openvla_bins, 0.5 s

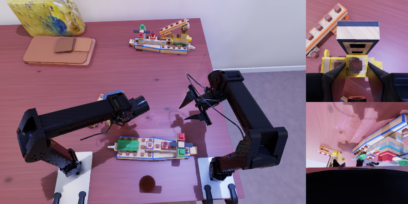R 125 45 753, -72 46 52, 37 89 -28, 49. L -145 45 813, -26 0 97, 90 -35 24, 31. Camera 851, 0 -47 -88

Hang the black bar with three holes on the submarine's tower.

128 128 128 128 128 129 145 136 119 144 131 100 61 0
